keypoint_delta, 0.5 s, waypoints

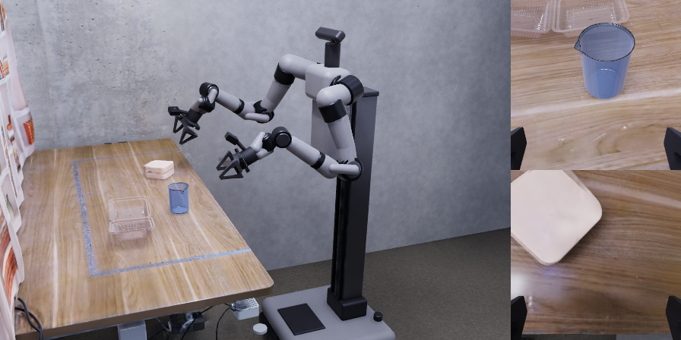R -320 640 2167, -59 81 -1, -40 -28 87, 89. L -118 648 1756, -87 47 -16, -17 0 98, 89. Base. Camera 791, 0 34 94, 100 0 0

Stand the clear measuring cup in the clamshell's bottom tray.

R500500500499499504502501496 L500500500500500500500500500 B524494500
